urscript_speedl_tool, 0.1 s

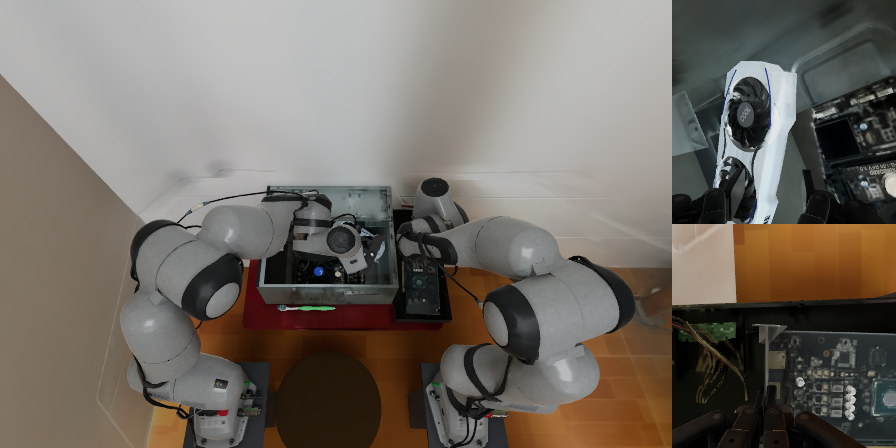R 285 1113 519, 11 99 -1, -5 0 -100, 3. L 58 1128 528, 13 91 38, -41 40 -82, 52. Camera 1222, 0 88 48, 100 0 0

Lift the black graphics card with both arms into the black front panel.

speedl(in_tool([-0.011, 0.000, 0.082, 0.00, 0.00, 0.00]), a=5) # right
rq_move(255) # right
speedl(in_tool([-0.004, 0.000, -0.004, 0.00, 0.00, 0.00]), a=5) # left
rq_move(108) # left
